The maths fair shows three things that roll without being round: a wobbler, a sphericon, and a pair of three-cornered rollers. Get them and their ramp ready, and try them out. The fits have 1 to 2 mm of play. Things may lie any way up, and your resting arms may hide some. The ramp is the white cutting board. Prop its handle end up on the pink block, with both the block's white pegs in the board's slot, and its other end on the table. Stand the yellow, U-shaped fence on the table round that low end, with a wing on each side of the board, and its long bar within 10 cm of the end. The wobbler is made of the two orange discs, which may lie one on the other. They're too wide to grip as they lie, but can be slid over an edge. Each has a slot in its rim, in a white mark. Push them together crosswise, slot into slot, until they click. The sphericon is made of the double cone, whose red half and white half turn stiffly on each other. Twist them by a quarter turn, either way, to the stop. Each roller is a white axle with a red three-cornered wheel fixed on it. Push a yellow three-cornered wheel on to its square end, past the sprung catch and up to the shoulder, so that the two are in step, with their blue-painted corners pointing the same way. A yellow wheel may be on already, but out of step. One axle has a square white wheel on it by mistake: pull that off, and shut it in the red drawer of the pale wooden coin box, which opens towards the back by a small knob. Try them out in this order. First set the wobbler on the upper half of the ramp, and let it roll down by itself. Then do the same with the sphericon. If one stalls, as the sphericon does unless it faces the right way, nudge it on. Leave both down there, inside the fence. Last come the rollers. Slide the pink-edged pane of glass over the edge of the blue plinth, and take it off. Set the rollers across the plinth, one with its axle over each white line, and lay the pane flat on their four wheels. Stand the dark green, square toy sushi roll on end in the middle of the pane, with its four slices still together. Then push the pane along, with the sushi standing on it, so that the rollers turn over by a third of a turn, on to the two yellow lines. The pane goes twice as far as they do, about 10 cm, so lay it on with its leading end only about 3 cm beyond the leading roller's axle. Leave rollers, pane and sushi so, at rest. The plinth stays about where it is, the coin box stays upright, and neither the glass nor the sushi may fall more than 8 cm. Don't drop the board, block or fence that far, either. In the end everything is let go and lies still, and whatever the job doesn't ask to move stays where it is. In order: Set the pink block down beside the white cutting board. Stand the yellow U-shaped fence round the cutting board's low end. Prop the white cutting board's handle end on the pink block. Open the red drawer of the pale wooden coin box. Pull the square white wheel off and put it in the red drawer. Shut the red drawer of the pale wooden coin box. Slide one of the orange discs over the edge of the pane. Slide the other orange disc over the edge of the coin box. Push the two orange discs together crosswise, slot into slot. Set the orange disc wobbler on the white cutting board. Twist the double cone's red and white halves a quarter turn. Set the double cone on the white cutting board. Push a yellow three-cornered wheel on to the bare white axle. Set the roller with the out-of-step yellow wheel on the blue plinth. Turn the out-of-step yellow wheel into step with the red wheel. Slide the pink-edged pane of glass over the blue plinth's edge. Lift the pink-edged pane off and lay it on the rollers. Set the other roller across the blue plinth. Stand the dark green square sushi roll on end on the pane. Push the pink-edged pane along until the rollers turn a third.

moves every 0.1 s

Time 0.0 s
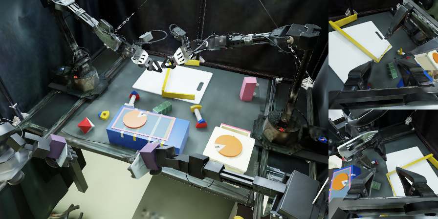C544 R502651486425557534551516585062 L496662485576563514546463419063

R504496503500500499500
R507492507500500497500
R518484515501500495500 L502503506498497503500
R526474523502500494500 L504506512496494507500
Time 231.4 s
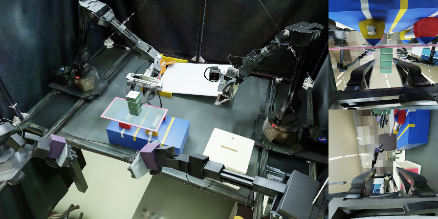C544 R551654430434500425502600498062 L473654425466528410594504466055

L509484541508498495500
L496484538518498491500
L485487535525498488500
L471492527531499486460
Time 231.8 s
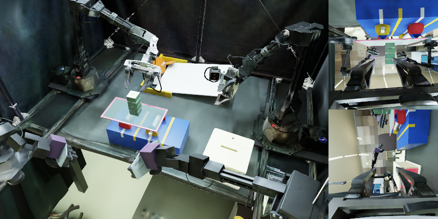C544 R551654430434500425502600498062 L470650437471550418595503468049

L462498523535499485460
L454503514537500485460
L450507509537500485477
L449512502536501485493
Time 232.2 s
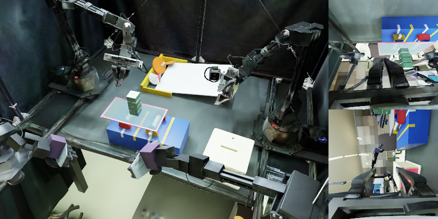C544 R551654430434500425502600498062 L453651441481584448596503471000

L451515497536501484500
L457518488535502484500
L463520483533502485500
L477516482525502487500
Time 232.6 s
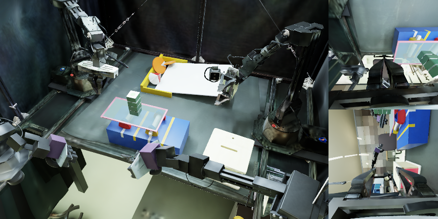C544 R551654430434500425502600498062 L435658437493599487596503471000

L488511484518502490500
L500505491509500494500
L505501496504499496500
L507498498
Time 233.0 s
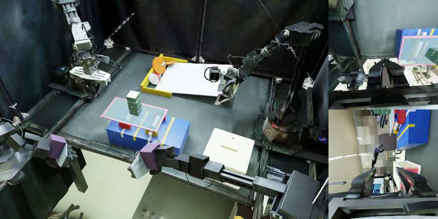C544 R551654430434500425502600498062 L432661434498600499595501470000

L507498498
L506498497
L506499497
L504499498
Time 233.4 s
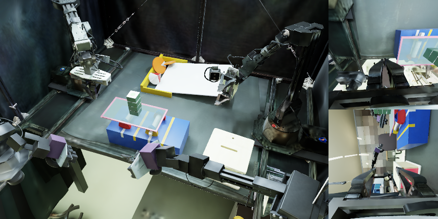C544 R551654430434500425502600498062 L433661434500600499596500471000

L503499498
hold
hold
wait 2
L502504500
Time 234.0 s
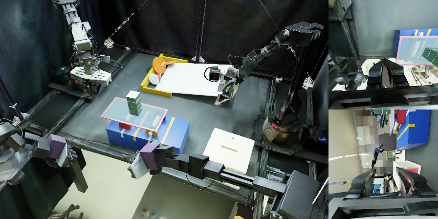C544 R551654430434500425502600498062 L433660433500600499596499471000

L503507499
L507514498500501500500
L509520499
L512522500
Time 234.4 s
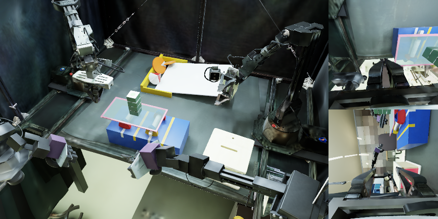C544 R551654430434500425502600498062 L436664431501600497595498470000

L514520501
L513516501
L512512501
L511507501
